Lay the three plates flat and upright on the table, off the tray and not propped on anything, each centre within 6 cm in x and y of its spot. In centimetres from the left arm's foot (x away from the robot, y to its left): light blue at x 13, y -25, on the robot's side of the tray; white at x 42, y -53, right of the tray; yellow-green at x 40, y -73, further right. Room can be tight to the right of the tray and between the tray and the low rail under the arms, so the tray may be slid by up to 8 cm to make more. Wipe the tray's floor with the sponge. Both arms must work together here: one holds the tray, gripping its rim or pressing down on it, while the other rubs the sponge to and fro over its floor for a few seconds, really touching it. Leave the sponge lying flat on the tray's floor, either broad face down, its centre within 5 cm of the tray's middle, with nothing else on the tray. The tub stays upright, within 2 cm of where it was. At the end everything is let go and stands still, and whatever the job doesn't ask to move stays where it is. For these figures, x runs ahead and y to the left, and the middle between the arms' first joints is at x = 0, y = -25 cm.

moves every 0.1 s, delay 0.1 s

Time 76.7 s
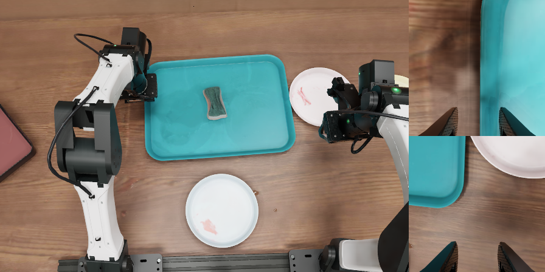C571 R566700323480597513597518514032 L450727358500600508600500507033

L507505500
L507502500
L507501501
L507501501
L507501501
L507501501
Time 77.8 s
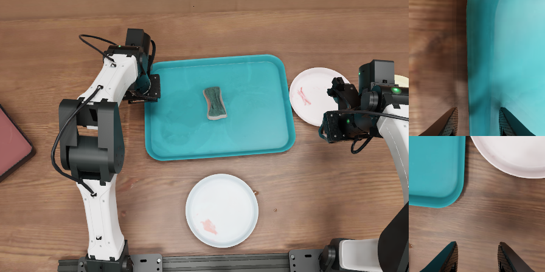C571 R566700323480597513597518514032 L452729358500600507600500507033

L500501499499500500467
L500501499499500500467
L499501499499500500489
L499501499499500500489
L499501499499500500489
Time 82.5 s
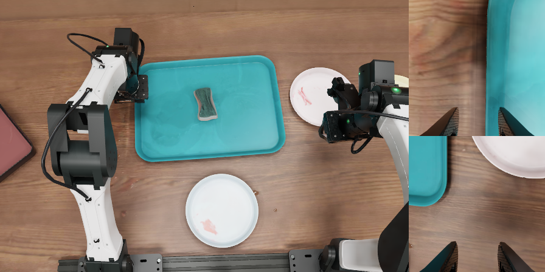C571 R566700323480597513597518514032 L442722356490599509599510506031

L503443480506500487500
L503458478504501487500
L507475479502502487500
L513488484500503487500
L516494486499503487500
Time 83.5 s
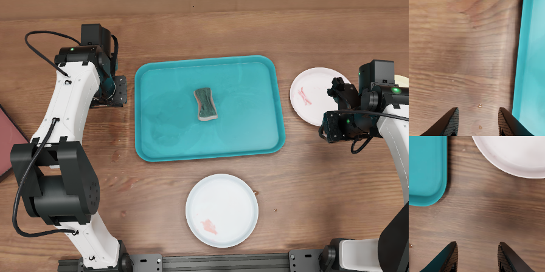C571 R566700323480597513597518514032 L434702344489599512599510508031

L518493494501502486500
L520495497501502487500
L521496499502502487500
L522497499502502487500
L522497499502502486500
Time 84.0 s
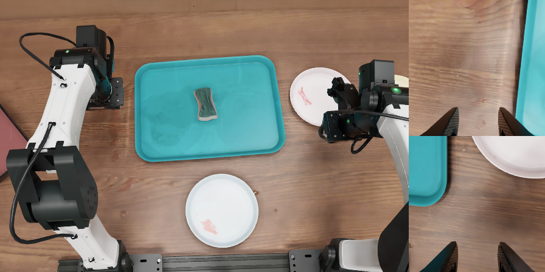C571 R566700323480597513597518514032 L433701342488599512599511508031

L522496501502502486500
L521497502502502487500
L518498502501502489500
L515499502501502491500
L512499502501501493500
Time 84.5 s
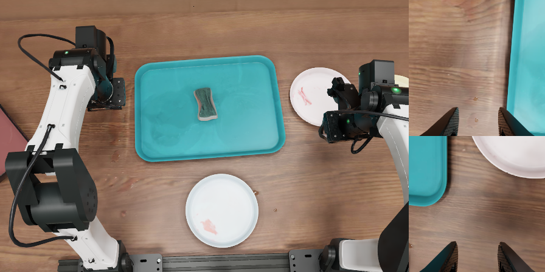C571 R566700323480597513597518514032 L435701342494599513600505508031

L509499501501501495500
L506498501500501497500
L503499501
hold
hold
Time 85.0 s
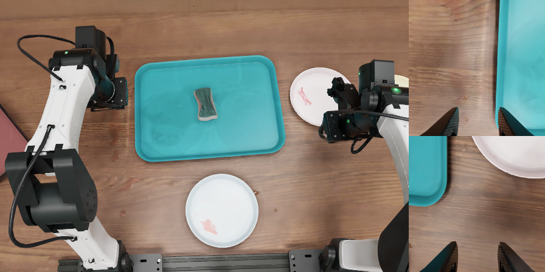C571 R566700323480597513597518514032 L438701342500599513600499507031

hold
hold
hold
hold
hold
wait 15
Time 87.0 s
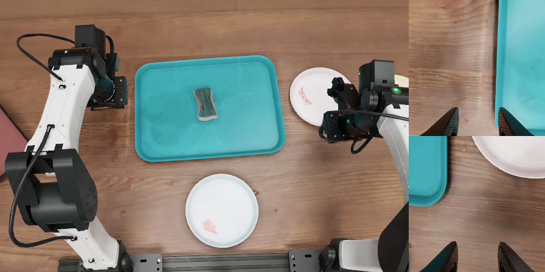C571 R566700323480597513597518514032 L438700342500599514600499507031

hold
hold
hold
hold
hold
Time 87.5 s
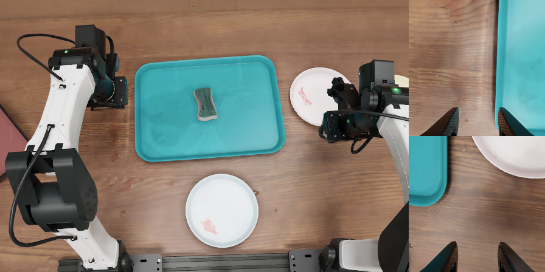C571 R566700323480597513597518514032 L438700342500599513600499507031

done
